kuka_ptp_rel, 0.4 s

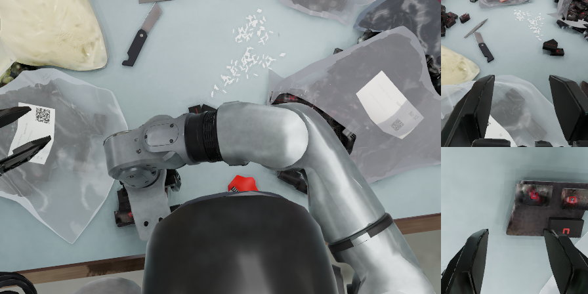R joints -113 3 94 26 14 -15 73, 152 115 65, -20 -4 -98, -13 99 -2, 47. L joints -37 104 -67 21 -95 -30 -76, 249 272 160, 47 -79 -39, -85 -52 2, 48. Camera 109 18 698, 16 -1 -99, -9 -100 0

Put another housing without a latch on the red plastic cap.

R: PTP_REL {A1 -1.47, A2 -6.20, A3 2.97, A4 -0.95, A5 -7.24, A6 -7.38, A7 -3.34}
R: GRIP(46.3)
L: GRIP(49.1)
